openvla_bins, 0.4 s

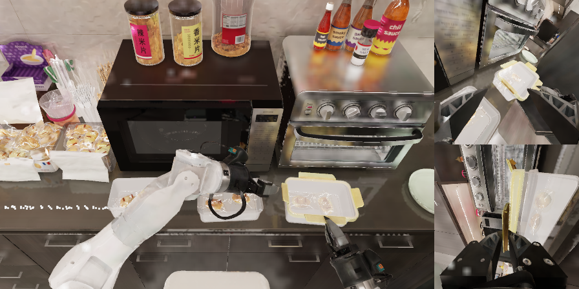R 300 209 829, -30 -82 49, -1 52 85, 5. L 136 102 834, 78 13 61, 57 27 -78, 76. Camera 854, 1 -66 -75

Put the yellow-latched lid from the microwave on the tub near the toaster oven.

129 122 140 108 126 128 0 164 124 138 119 133 139 255
